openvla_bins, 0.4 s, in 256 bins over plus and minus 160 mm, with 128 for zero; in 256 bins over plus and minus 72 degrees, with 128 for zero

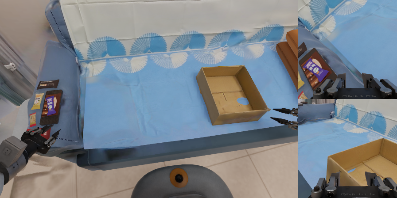R 558 67 723, -79 -22 57, 51 -76 40, 45. L -358 114 623, 5 -26 97, 80 59 12, 30. Camera 843, 0 -49 -87

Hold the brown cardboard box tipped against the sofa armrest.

117 108 175 120 117 97 110 99 71 146 120 105 158 75
